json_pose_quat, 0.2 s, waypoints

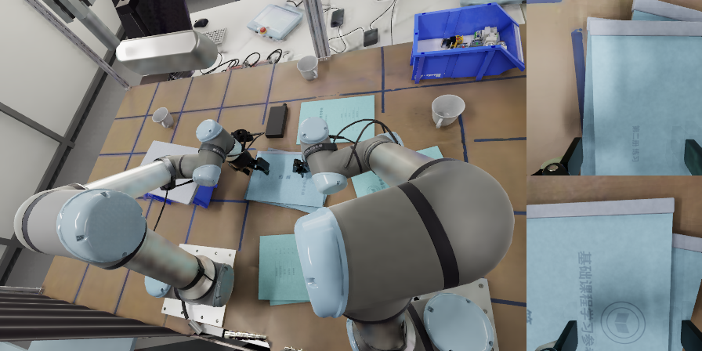R 403 -27 41, 1 15 -99, -7 -99 -15, 88. L 420 198 39, 0 -16 -99, -7 -98 16, 87. Camera 4 -215 927, 39 37 -84, 15 -93 -34
{"right": {"position": [0.403, -0.027, 0.041], "rotation": [0.077, -0.996, 0.034, -0.004], "gripper": 0.088}, "left": {"position": [0.420, 0.198, 0.039], "rotation": [0.081, 0.996, -0.035, 0.001], "gripper": 0.087}}

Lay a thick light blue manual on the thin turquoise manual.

{"right": {"position": [0.403, -0.026, 0.035], "rotation": [0.077, -0.997, 0.033, -0.003]}, "left": {"position": [0.420, 0.198, 0.034], "rotation": [0.081, 0.996, -0.034, 0.000]}}
